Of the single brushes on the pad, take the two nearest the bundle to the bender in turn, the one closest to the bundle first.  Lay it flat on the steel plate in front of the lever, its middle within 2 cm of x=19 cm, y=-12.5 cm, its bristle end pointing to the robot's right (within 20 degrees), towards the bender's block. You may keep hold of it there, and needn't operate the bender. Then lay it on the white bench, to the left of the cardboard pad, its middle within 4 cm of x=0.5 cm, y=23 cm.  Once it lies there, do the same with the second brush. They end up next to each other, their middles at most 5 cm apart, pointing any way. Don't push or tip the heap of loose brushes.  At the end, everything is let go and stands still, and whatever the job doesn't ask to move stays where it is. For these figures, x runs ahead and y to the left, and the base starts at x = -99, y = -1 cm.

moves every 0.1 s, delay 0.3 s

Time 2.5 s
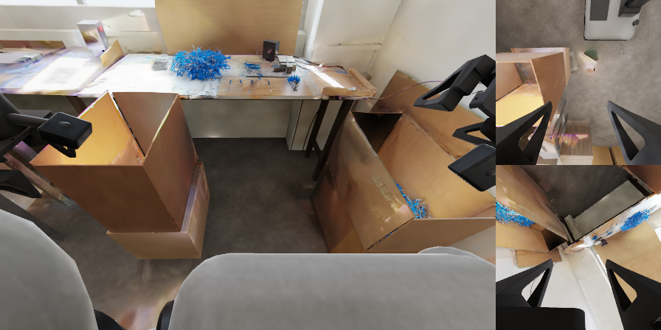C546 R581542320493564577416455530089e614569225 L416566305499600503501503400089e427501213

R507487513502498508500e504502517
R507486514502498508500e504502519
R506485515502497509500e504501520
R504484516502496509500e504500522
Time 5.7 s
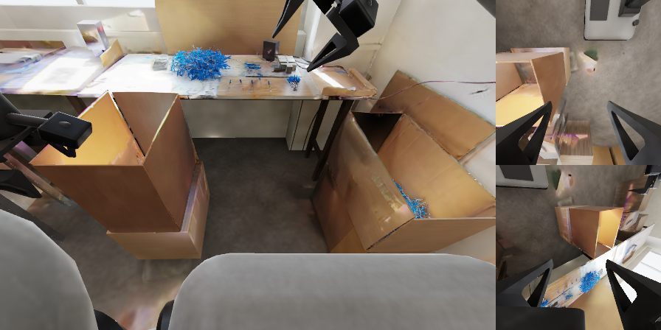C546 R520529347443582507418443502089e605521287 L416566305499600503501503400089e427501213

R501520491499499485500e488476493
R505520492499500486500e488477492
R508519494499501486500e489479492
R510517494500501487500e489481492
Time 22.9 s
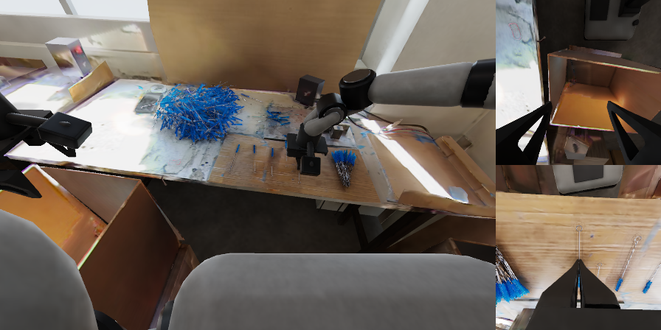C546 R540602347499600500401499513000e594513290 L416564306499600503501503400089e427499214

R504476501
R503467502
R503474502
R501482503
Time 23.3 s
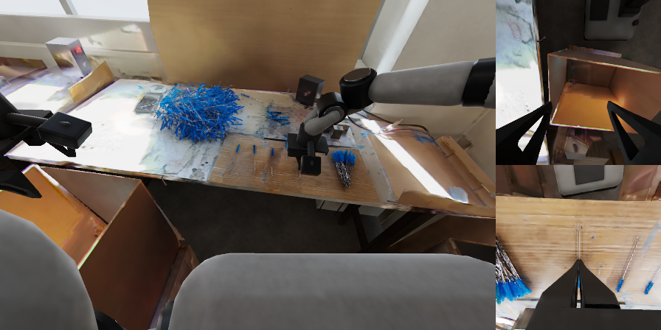C546 R541600346500600498401501514000e594513290 L416564306499600503501503400089e427499214

R500491501
R500496501
R500497501
R500497501
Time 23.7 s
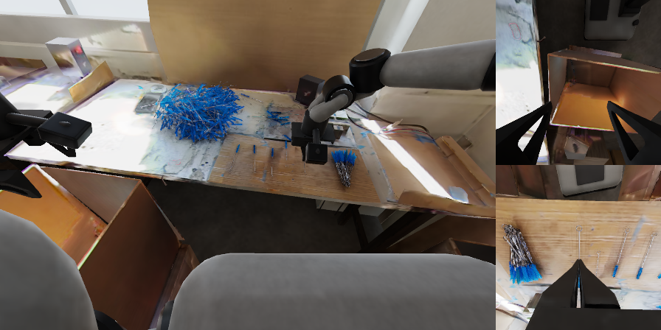C546 R542592346501600499401501514000e594509288 L416564306499600503501503400089e427499214

R500497501
R500497501
R500498501
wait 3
R503497507500507501500
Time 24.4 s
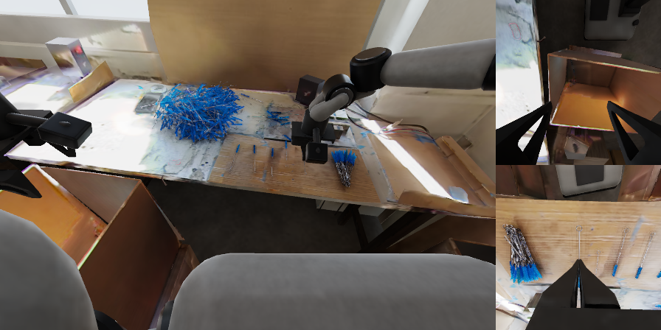C546 R542592346501600499401501515000e595509288 L416564306499600503501503400089e427499214

R505495514500515501500
R509496524500526500500
R511498529500532500500
R510500531500533501500
R507501530500533501500
R507503531499533501500
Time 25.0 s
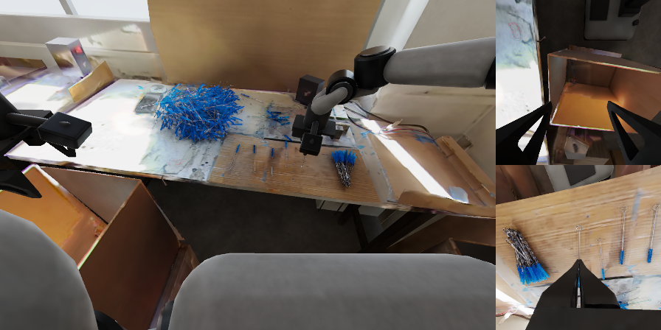C546 R544590352500600498408500540000e594509288 L416564306499600503501503400089e427499214

R508506530499533501500
R507507530499533501500
R506507529499533501500
R505509529499533501500
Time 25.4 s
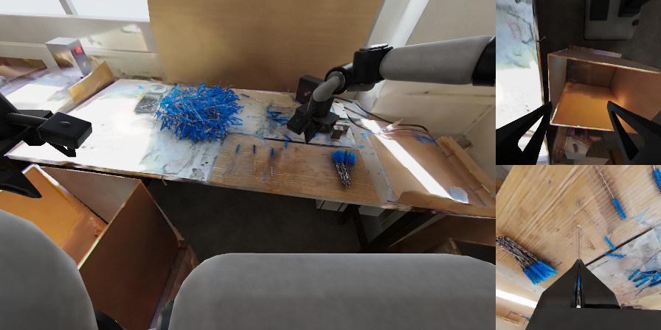C546 R549590366498600499438499578000e592510291 L416564306499600503501503400089e427499214

R505510529499533501500
R504514525499529501500
R503516522499526501500
R499518513499516501500
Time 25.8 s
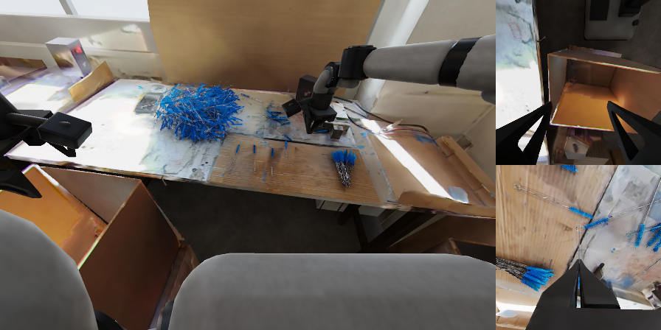C546 R553592378497600500482499598000e586514297 L416564306499600503501503400089e427499214

R496519506500506500500
R497515502
R498509502
R501505502
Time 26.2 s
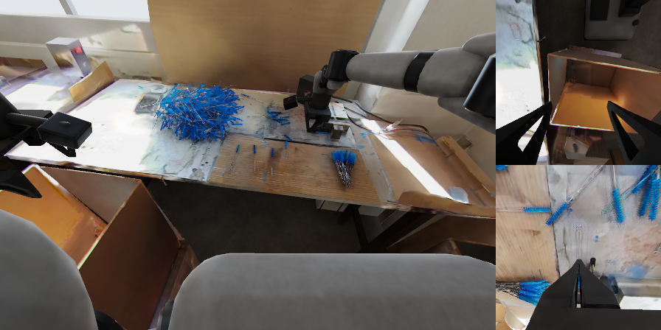C546 R555597386496600500512501599000e579519303 L416564306499600503501503400089e427499214

R500507502
R500507501
R500506501
R500506501
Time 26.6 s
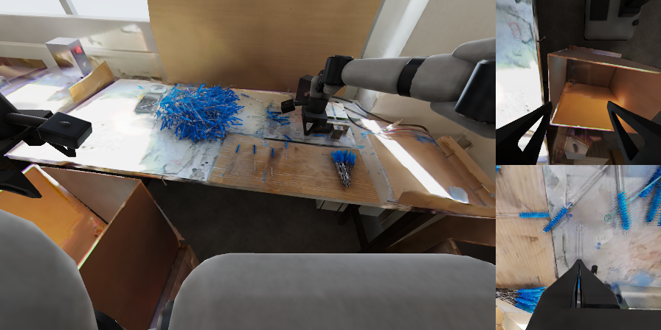C546 R554600386496600499513501599000e579521304 L416564306499600503501503400089e427499214

R501507500
R501507500
R501507500
R500506500
R500506500
R501506500
R501506500
R501506500
R501506501
R501506501
R500506500
R501506500
R500506501
R500506501
R501495500
R501485500
R484477495500496500500
R466472490500491500500
R446477484500486500500
R436487479500483499500
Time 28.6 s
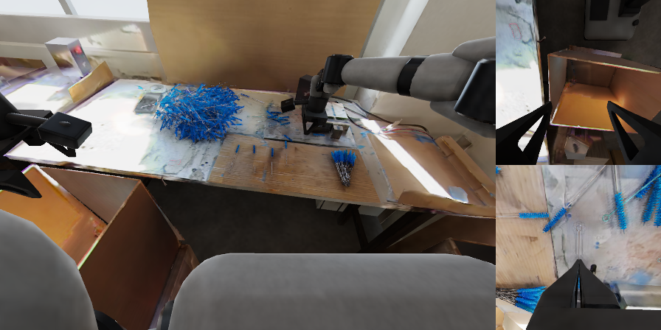C546 R553598386495600500512501599000e578520304 L416564306499600503501503400089e427499214

R431493477500481499500
R432496477500481499500
R434497478500482498500
R433498478500482498500
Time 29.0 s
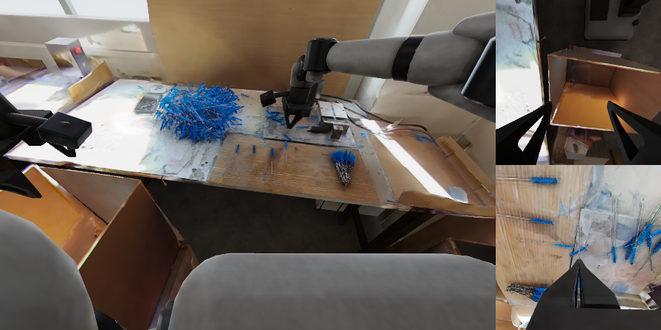C546 R533590380495600500493500600000e574515303 L416564306499600503501503400089e427499214

R432501477500481498500
R432503476500480499500
R432504476500481499500
R435505478500482499500
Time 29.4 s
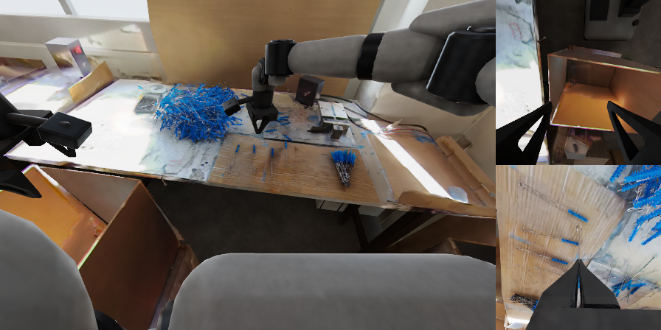C546 R506589371496600499470500595000e564515306 L416564306499600503501503400089e427499214

R439508479500483499500
R443510479500484499500
R452510483500487499500
R457510485500489500500
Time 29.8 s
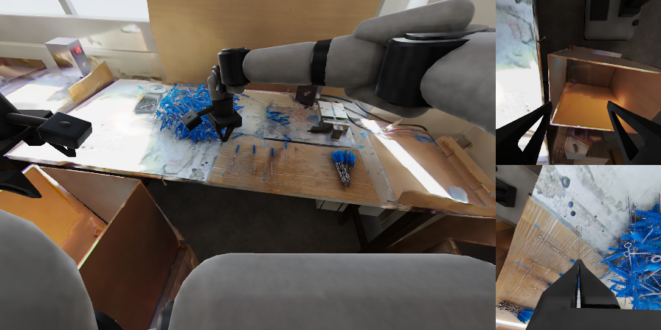C546 R481591363498600499447500584000e549517307 L416564306499600503501503400089e427499214

R471514489500492500500
R481516492500495499500
R491514497
R497510499
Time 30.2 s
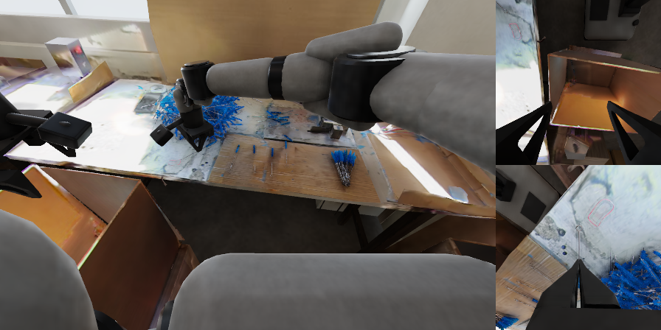C546 R463596357499600499433500574000e537522307 L416564306499600503501503400089e427499214

R500507499
R501507501
R501504502
R500502501
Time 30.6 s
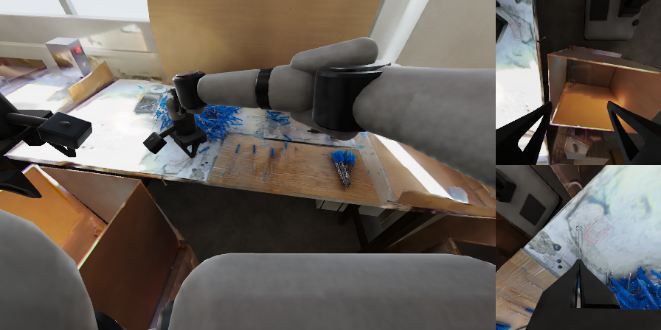C546 R459600355499600498431501572000e533525306 L416564306499600503501503400089e427499214

R500501500501499500518
R500501500501499500518
R501501501501500499513
hold
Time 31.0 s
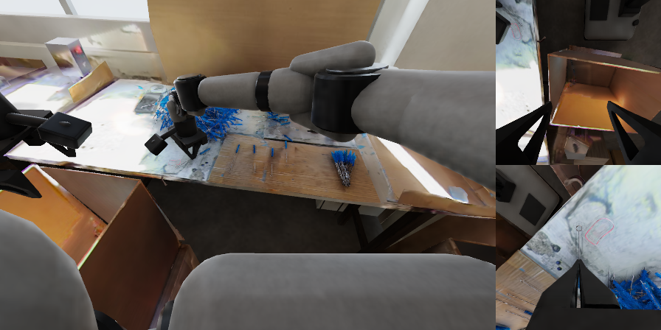C546 R459601355499600498431501573002e532526307 L416564306499600503501503400089e427499214

hold
hold
hold
hold
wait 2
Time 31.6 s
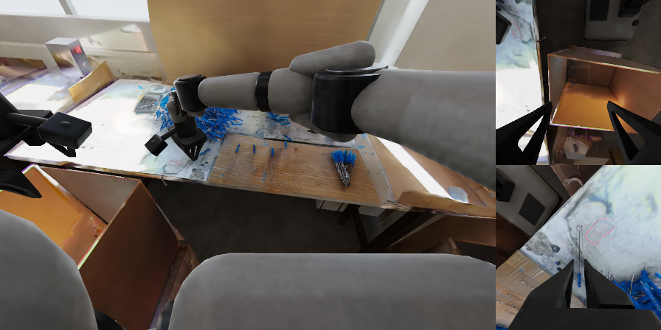C546 R459601355499600498431501572016e532526306 L416564306499600503501503400089e427499214

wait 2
R500490500
R500480500
R515473502500496501500
R530472504499492501500
R554478511500489500509
R567484514500486500509
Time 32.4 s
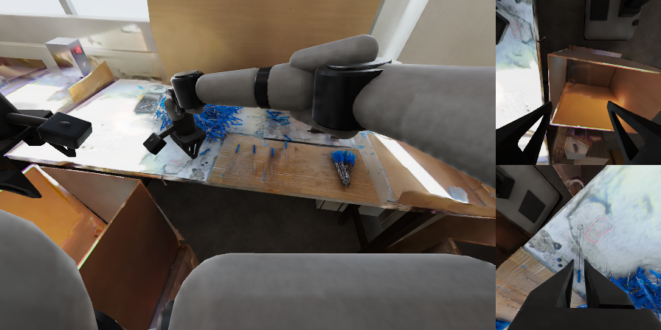C546 R460598355500600499429500570016e534523306 L416564305499600503501503400089e427499214

R572490513500485500512
R573496512501485500508
R570500510501484500506
R569500511501485500500
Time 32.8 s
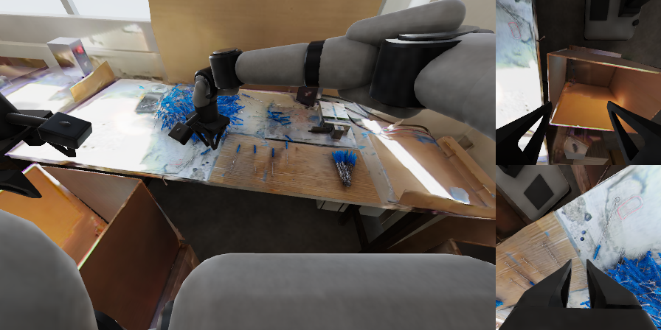C546 R479590357499600498416500555025e552517307 L416564306499600503501503400089e427499214

R568503510500485500500
R567507508500485500500
R558511507500487501500
R552512508500490501500
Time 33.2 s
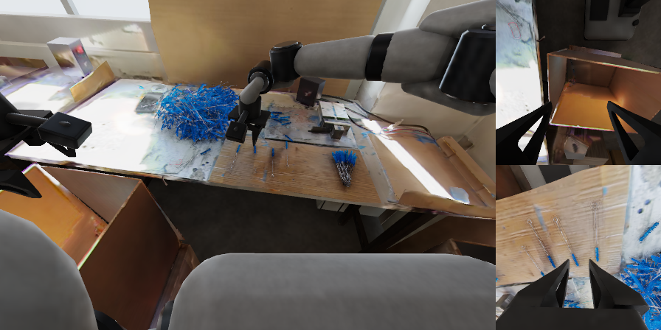C546 R506590361500600499405500533032e570514304 L416564306499600503501503400089e427499214

R538516506500492501500
R526517505500494501500
R512515502
R503513501
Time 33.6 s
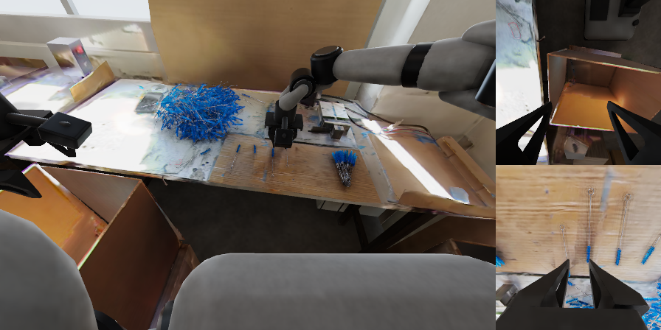C546 R528595363502600499401502513032e579516301 L416564306499600503501503400089e427499214

R498508501
R499506501
R499505501
R499507500
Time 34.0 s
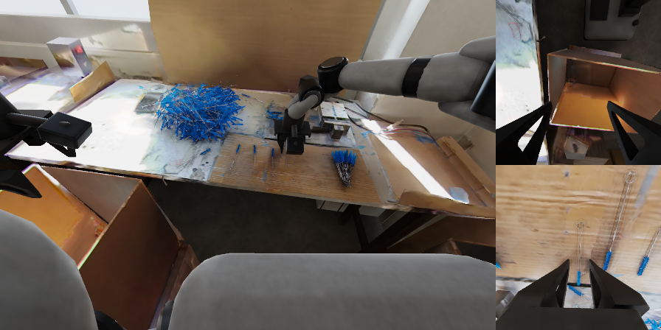C546 R534601363502600499400502509032e581519302 L416564306499600503501503400089e427499214

R500507500
R499505501
R499504501
R499504501
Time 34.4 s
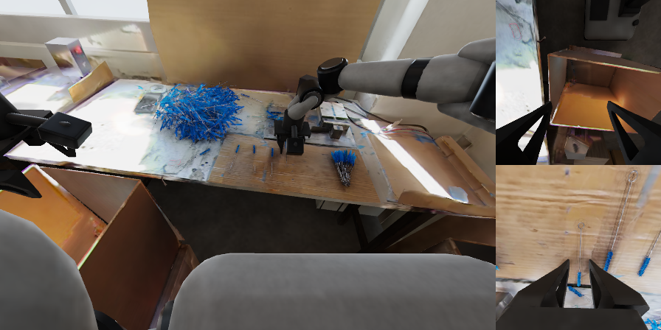C546 R533602363501600499400501508032e581520302 L416564306499600503501503400089e427499214

R499504501
R499504501
R499504501
R499504501
R499505501
R499504501
R499505501
R499504501
R499504501
R500504501500501501467
R500505501500501501467
R503504500500501500481
R504503501
R503503501
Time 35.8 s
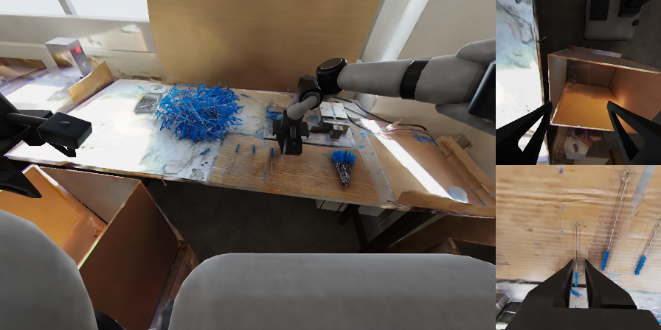C546 R531602364499600500400499508009e581520302 L416564305499600503501503400089e427499214

R503503500
R503495500
R503487500
R504475501
R502466502
R501472501
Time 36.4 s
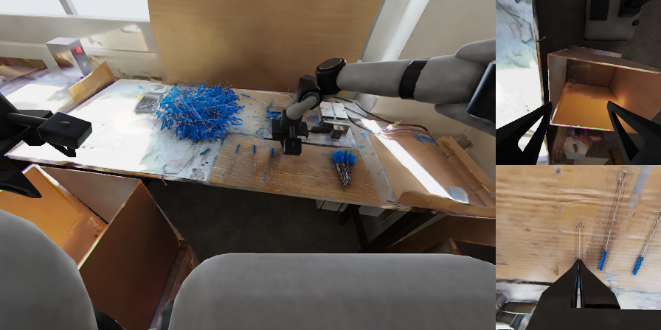C546 R532601364499600499400499508000e581520302 L416564306499600503501503400089e427499214

R501482501
R500490500
R499495500
R500497500
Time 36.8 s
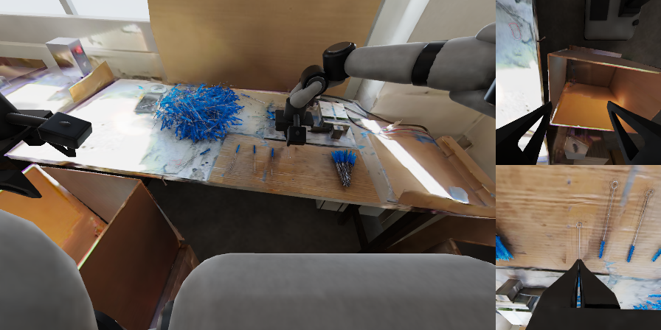C546 R533593364501600499400501510000e581516301 L416564306499600503501503400089e427499214

R500497500
R500497500
R500497500
R499497500
R499498500
hold
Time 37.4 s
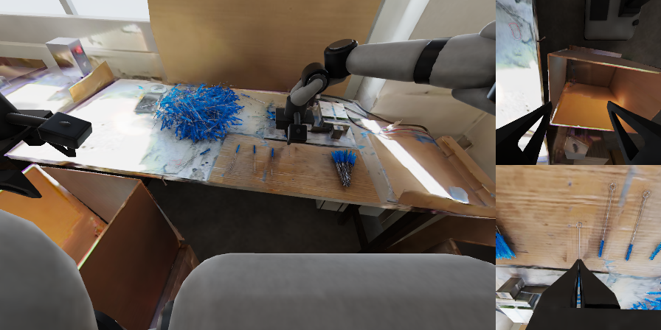C546 R533592364501600499400501510000e581515300 L416564306499600503501503400089e427499214

hold
R504497504500508500500
R507495508500516500500
R514496514500526500500
R518499515499532500500
R521503515499534500500
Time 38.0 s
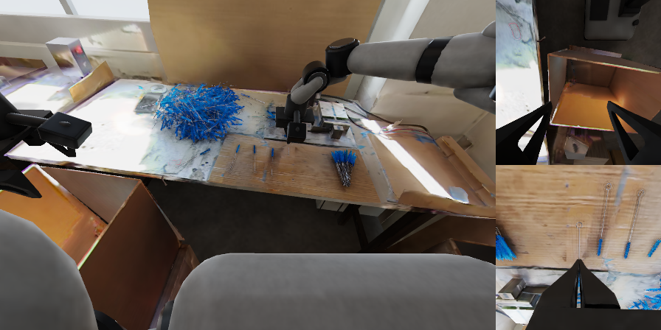C546 R533590365499600499401499516000e582515300 L416564306499600503501503400089e427499214

R520503515499534500500
R519503516499534500500
R519504516499534500500
R519506515499535500500
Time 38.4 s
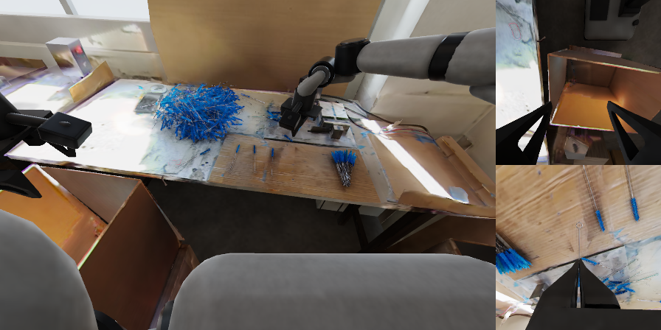C546 R539589371497600499418498558000e584513298 L416564306499600503501503400089e427499214

R519507516499535500500
R516509516499534500500
R514510517499533500500
R513514515499530501500
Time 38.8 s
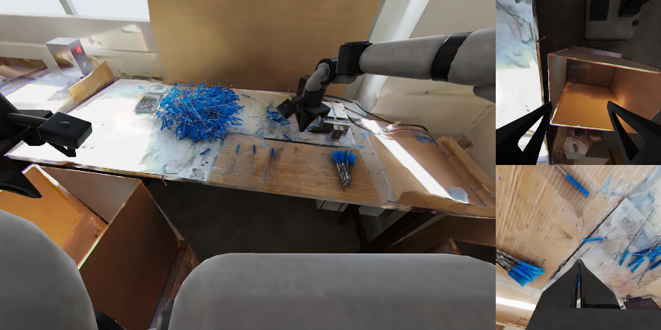C546 R547590378496600499457499590000e583513298 L416564306499600503501503400089e427499214

R510515514500528501500
R505516510500517501500
R500519505500507500500
R498515502
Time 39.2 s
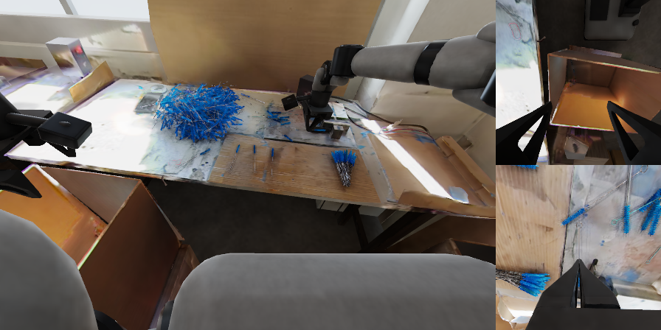C546 R554594384497600499502501600000e580516301 L416564306499600503501503400089e427499214

R498510501
R500506502
R501506501
R501505501
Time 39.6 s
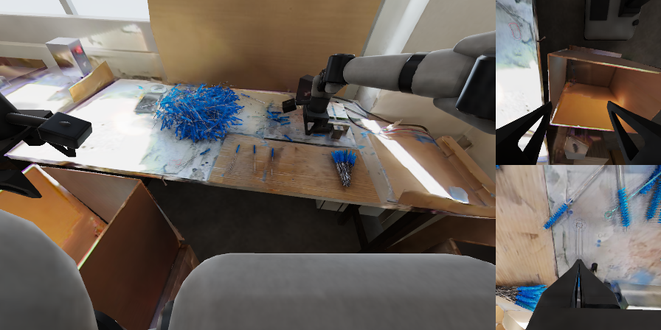C546 R555599385496600499512502599000e577519303 L416564306499600503501503400089e427499214

R501505501
R501505501
R500505501
R500505501
R500505501
R500505500
R501505500
R501505500
R501505500
R501504500
R501505500
R501505500
R501504500
R501504500
R501505500
R501504500
R501494500
R501485500
R486477495500496500500
R469471489501491500500
R451477482501486499500
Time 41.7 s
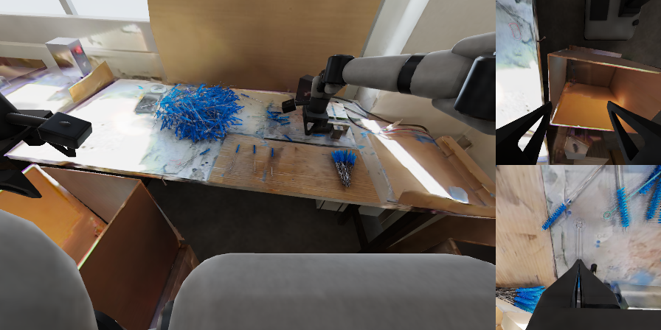C546 R555599386496600499513501599000e577519303 L416564306499600503501503400089e427499214

R442486477500483498500
R437493475500482499500
R435496474500482499500
R436498475500482499500
